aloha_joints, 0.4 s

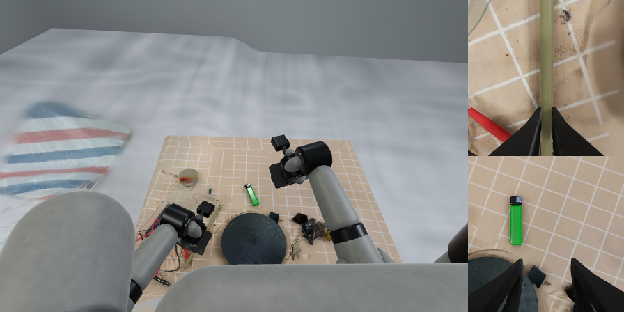R joints 7 5 -17 -118 -6 80 -7, 518 -86 159, 46 14 -88, 31 -95 1, 43. L joints 14 34 -20 -114 15 69 -1, 368 175 16, 19 -8 -98, -43 -90 -1, 9. Torso joints 560. Base. Camera 63 61 738, 69 0 -73, -1 -100 0
[0.253, 0.591, -0.356, -1.986, 0.254, 1.207, -0.021, 0.10, 0.121, 0.092, -0.298, -2.054, -0.103, 1.397, -0.117, 0.48, 0.560, 0.000, 0.000, 0.000]

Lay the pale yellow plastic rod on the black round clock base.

[0.254, 0.583, -0.356, -1.986, 0.241, 1.212, -0.026, 0.00, 0.132, 0.112, -0.292, -2.103, -0.098, 1.416, -0.118, 0.49, 0.560, 0.000, 0.000, 0.000]
